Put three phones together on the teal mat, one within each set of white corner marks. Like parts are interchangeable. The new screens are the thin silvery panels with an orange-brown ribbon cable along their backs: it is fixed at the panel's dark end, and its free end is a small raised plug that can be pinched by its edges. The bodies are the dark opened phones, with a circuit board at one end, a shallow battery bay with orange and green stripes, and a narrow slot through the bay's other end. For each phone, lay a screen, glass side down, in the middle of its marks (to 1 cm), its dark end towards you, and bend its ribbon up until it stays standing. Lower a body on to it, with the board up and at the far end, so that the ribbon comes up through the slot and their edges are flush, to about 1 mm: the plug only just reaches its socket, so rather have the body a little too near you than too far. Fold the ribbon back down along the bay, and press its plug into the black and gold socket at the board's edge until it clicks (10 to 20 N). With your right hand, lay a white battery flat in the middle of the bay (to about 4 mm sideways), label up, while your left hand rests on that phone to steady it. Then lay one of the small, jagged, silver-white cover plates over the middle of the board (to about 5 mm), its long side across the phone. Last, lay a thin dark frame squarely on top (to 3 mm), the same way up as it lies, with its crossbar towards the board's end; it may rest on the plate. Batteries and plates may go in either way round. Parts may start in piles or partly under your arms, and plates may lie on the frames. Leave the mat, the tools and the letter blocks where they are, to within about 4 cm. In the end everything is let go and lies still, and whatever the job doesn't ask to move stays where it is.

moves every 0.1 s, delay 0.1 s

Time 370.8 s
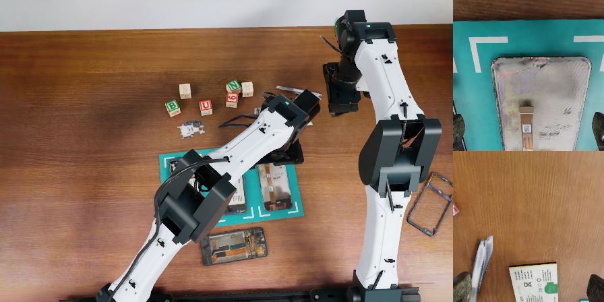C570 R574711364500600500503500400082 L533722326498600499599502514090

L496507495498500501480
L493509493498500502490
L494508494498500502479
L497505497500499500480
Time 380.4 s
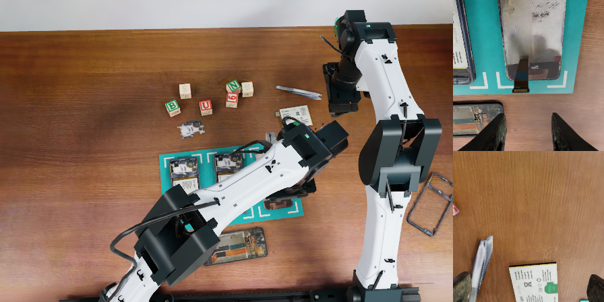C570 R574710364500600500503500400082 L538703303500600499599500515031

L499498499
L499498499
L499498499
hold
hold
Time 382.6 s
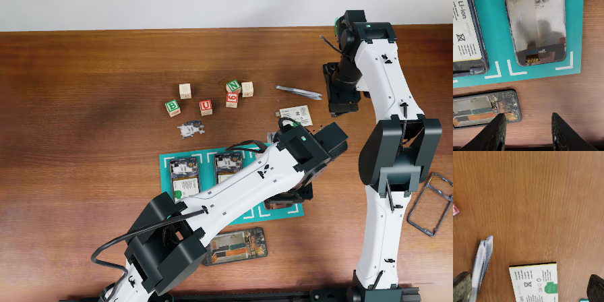C570 R574710364500600500503500400082 L534698299500600499600500499031

L487507487500529502500
L487507486500529502500
L487507486500530502500
L486508486500530502500
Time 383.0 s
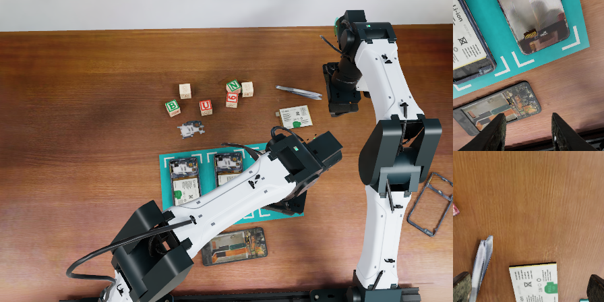C570 R574710364500600500503500400082 L531697295501600499596499474031

L486509486500530503500
L485509486500530503500
L486510486500530503500
L485511486500530503508
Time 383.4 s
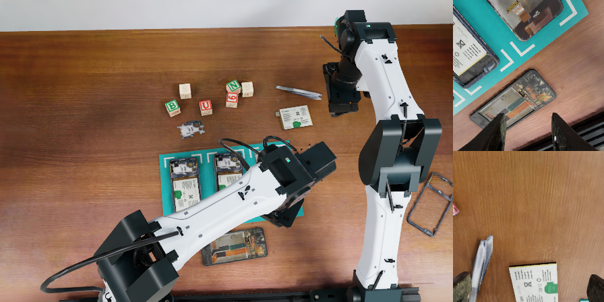C570 R574710364500600500503500400082 L528696291501600500586499449031

L485512486500530503508
L484514486500530503510
L485516486500529503507
L485519485500529504510
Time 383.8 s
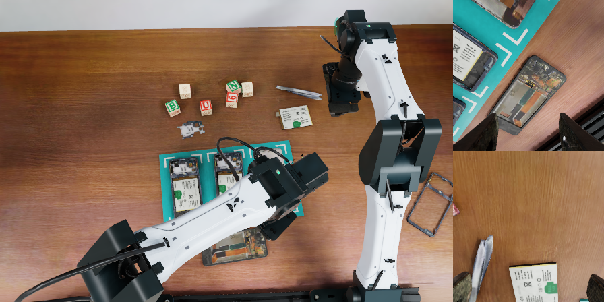C570 R574710364500600500503500400082 L525697286502600500569499428043

L484522485500530504508
L484526485500530504515
L483529486500530504512
L483531486500528504518
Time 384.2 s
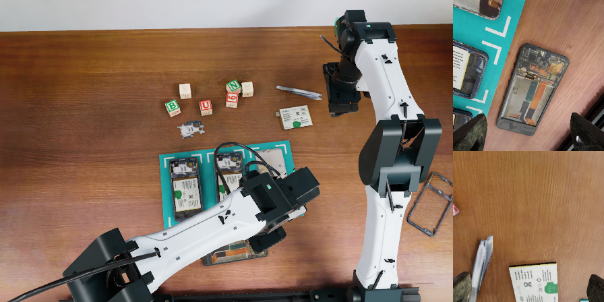C570 R574710364500600500503500400082 L522701282503600501547499412061

L483530487500526504513
L485526489500522504506
L488523492499516504513
L490522494499512504512
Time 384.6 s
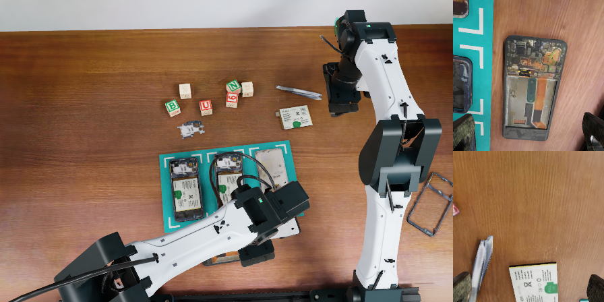C570 R574710364500600500503500400082 L519708279503600501527500404079

L491521495499508504506
L490521495499507504500
L490521495499506504500
L490521495499505505500
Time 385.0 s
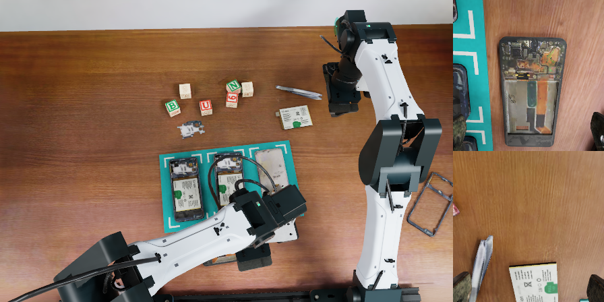C570 R574710364500600500503500400082 L519711278504600501521500402087

L490521495499505505500
L491518496499504505500
L490517496498503505500
L490516496498503505500
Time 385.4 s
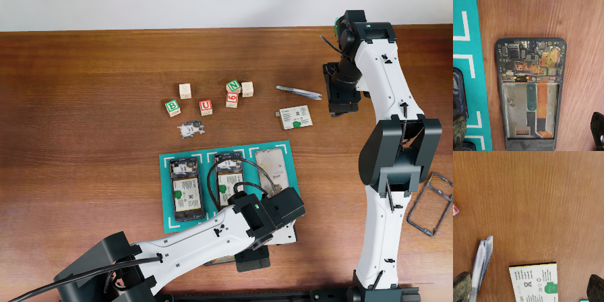C570 R574710364500600500503500400082 L519712278504600501518500402087

L490516496498503505500
L490516496498503505500
L491515496498502505500
L492513497499502505500
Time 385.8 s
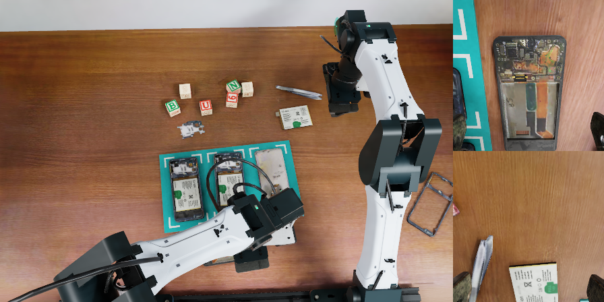C570 R574710364500600500503500400082 L518713278504600501517500402087

L495509498499501503500
L497505500
L499502500
hold
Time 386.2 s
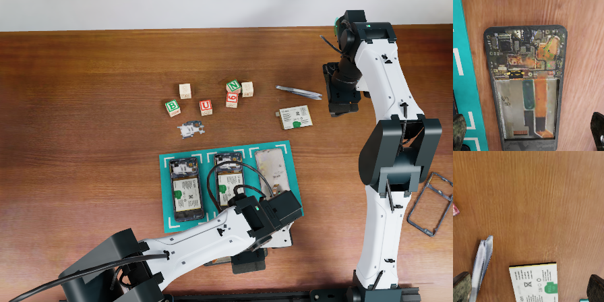C570 R574710364500600500503500400082 L516716277500600500516500401087

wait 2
L500510500
L500518500
L498521499500499501500
L497515499
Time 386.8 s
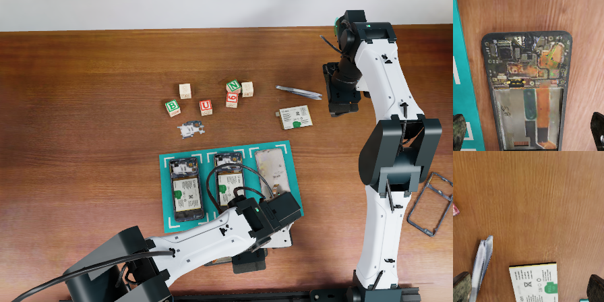C570 R574710364500600500503500400082 L517720277501600500516500401087

L498511500
L499510500
L499510500
L499509500500498501500
